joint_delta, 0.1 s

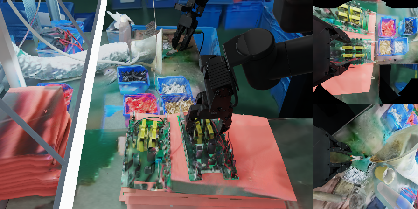R joints 4 -59 20 -116 -33 47 20, 386 -266 18, 35 37 -86, 73 -68 1, 38. L joints -76 102 -94 -110 15 8 -64, 296 467 165, 3 -26 -97, -99 -13 1, 75. Camera 389 1112 800, 6 -76 -64, -100 -7 0

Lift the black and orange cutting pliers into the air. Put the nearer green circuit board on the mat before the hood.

R503498498499499498500462 L502495495502500502508497
